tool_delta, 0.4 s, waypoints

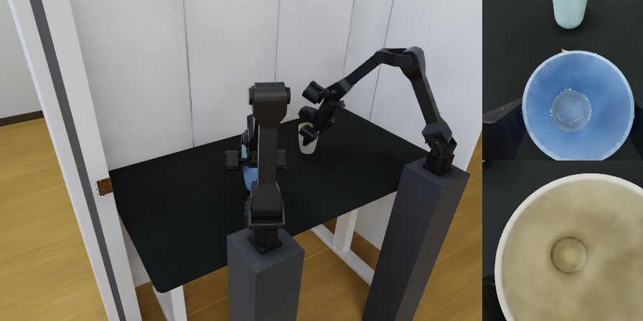R 264 716 1266, -30 93 21, 59 1 81, 69. L 42 685 1029, -3 77 63, 100 1 4, 72. Camera 799, 0 54 84, 100 0 0

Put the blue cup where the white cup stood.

R495500516500500500494 L490500513501500500493
